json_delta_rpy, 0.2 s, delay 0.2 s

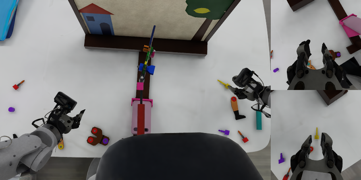R 396 -368 61, 40 58 -70, 80 -60 -4, 31. L 276 251 135, 60 -36 -71, -51 -86 0, 36. Camera 193 31 1072, 17 0 -99, 1 -100 0

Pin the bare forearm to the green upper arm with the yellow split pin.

{"right": {"position": {"x": 1.3, "y": 1.3, "z": 0.5}, "grip": 0.27}, "left": {"position": {"x": -16.9, "y": 12.9, "z": -10.8}, "rotation": {"roll": 0.6, "pitch": 1.9, "yaw": 5.0}}}
